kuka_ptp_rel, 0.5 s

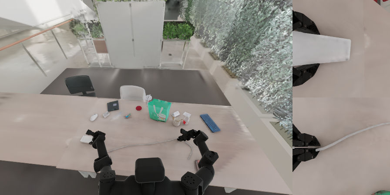R joints -52 -49 65 -46 -17 -9 67, 519 -356 22, 9 49 -86, 99 -16 0, 5. L joints -39 21 21 -43 44 21 58, 484 673 18, 7 68 -73, 100 -10 0, 76. Camera -51 0 1299, 70 2 -71, 3 -100 -1

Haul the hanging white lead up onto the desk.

R: GRIP(0.0)
L: PTP_REL {A1 -0.41, A2 -0.08, A3 -0.06, A4 1.00, A5 -0.19, A6 -0.84, A7 -0.36}
L: GRIP(54.8)
